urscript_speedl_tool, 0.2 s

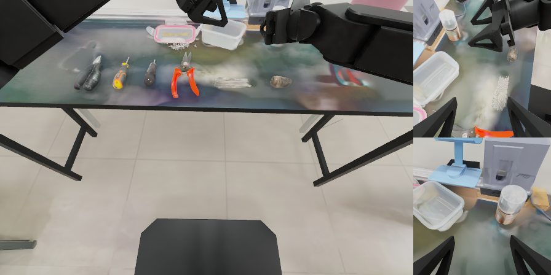R 185 277 488, -22 52 82, 97 2 25, 69. L 25 212 422, 69 70 18, 30 -4 -95, 64. Base. Camera 363, 1 87 49, 100 -2 0

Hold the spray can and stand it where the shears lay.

speedl(in_tool([-0.004, 0.040, 0.023, 0.05, 0.18, -0.09]), a=5) # right
rq_move(77) # right
speedl(in_tool([0.088, 0.019, 0.050, -0.20, 0.11, 0.26]), a=5) # left
rq_move(93) # left
set_base([0.000, 0.000, 0.00])
